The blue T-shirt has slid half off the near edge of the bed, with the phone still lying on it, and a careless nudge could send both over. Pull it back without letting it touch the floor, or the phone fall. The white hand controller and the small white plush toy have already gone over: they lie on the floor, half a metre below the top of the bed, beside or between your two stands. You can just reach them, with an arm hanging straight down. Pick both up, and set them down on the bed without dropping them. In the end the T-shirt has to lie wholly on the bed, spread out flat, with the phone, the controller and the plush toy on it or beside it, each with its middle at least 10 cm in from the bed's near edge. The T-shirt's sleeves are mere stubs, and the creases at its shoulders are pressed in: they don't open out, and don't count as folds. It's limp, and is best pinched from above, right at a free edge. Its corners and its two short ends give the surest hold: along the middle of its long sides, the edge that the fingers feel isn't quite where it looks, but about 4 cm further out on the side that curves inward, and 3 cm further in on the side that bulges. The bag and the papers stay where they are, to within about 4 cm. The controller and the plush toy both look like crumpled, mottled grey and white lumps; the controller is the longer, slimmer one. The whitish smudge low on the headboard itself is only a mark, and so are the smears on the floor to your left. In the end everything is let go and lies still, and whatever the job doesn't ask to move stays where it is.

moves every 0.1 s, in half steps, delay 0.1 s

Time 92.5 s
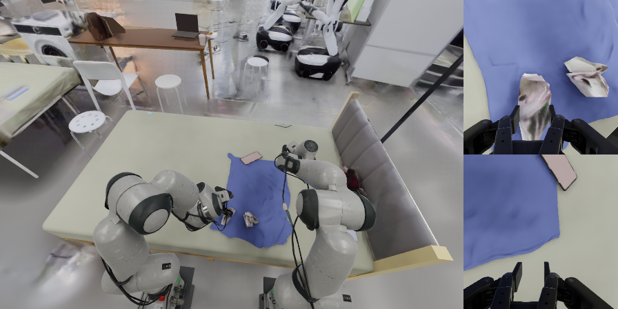C551 R606745432502593537519463591035e584631305 L506775355540592500578466448046e439623306

L526500512
L525500510
L523500509
L516500505
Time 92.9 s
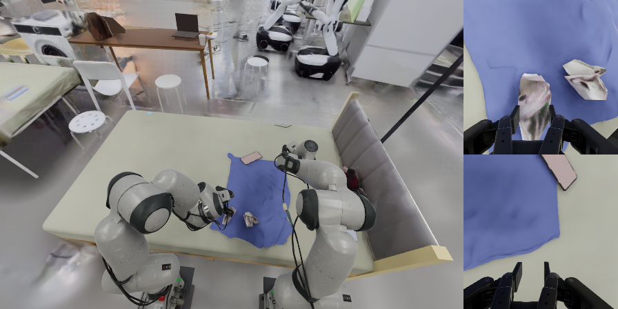C551 R606745432502593537519463591035e584631305 L507775356541591501578465448046e440623307

L508502503
hold
hold
hold
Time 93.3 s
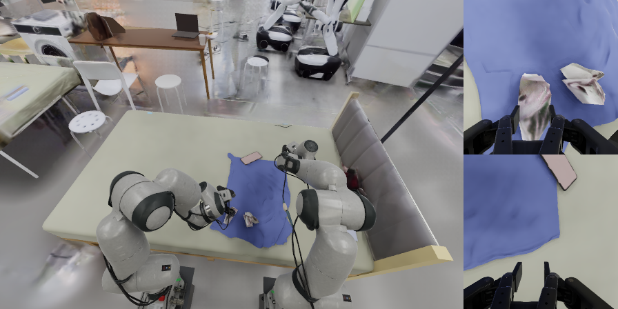C551 R606745432502593537519463591035e584631305 L509775357542591501578465449046e440624309

hold
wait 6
L498496499499500502528
L498498499499500502528
L498498499500500500528
